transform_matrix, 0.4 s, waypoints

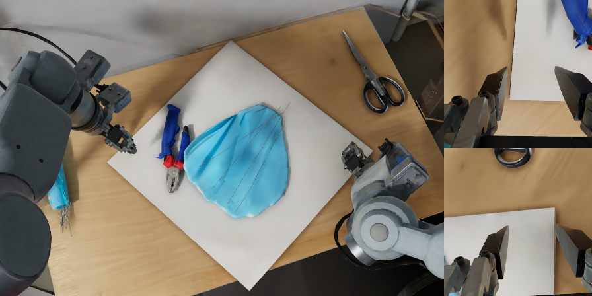R 506 -326 40, 63 -26 -73, -71 -58 -40, 47. L 642 111 42, -2 -26 -96, -76 -62 19, 47. Camera 166 46 1143, 35 -10 -93, -27 -96 0
right matrix: 0.318 -0.705 0.634 0.506 -0.768 -0.584 -0.264 -0.326 0.556 -0.402 -0.727 0.040; gripper: 0.047
left matrix: 0.645 -0.764 -0.021 0.642 -0.740 -0.618 -0.264 0.111 0.189 0.186 -0.964 0.042; gripper: 0.047

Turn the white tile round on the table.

right matrix: 0.292 -0.712 0.638 0.500 -0.784 -0.561 -0.267 -0.325 0.548 -0.422 -0.722 0.030; gripper: 0.046
left matrix: 0.639 -0.769 -0.003 0.650 -0.742 -0.615 -0.267 0.113 0.203 0.173 -0.964 0.029; gripper: 0.046
